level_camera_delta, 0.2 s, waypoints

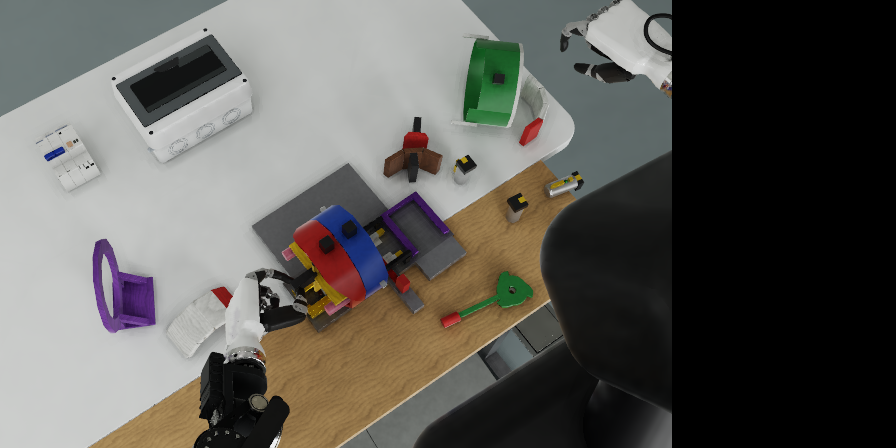R 333 909 683, -67 74 -5, -66 -56 51, 25, tips -111 115 151, -124 165 165, -106 114 121, -122 112 104, -143 110 95. L -56 1062 396, 76 18 63, -65 17 74, 13, tips 48 118 186, 51 168 196, 52 125 145, 71 130 131, 93 133 126. Camera 1173, 0 91 42, 100 0 0

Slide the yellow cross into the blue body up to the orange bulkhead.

R500500500499500500505t500501500i500499500 L501499501501500500495t500500500i500500500
